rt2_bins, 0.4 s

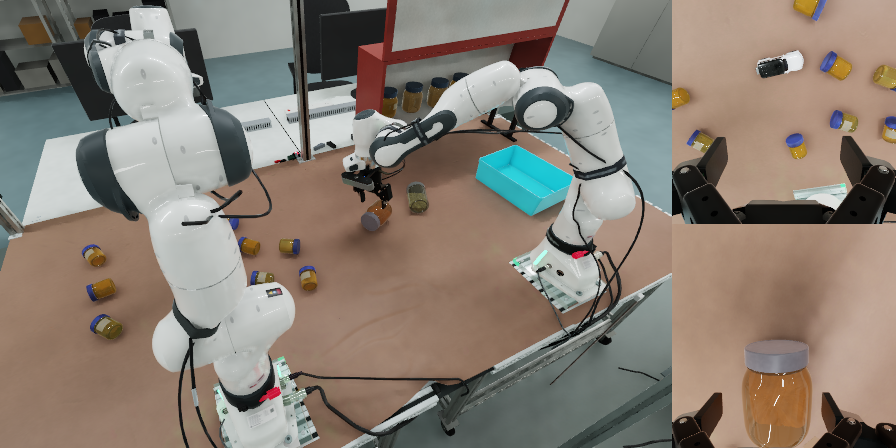R 442 -62 106, -12 -10 -99, 87 46 -16, 88. L 540 516 419, -5 7 -100, -24 -97 -6, 88. Camera -399 491 950, 66 -31 -69, -42 -91 1

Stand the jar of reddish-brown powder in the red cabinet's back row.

0 125 126 97 127 128 132 0 128 128 128 128 128 128 0
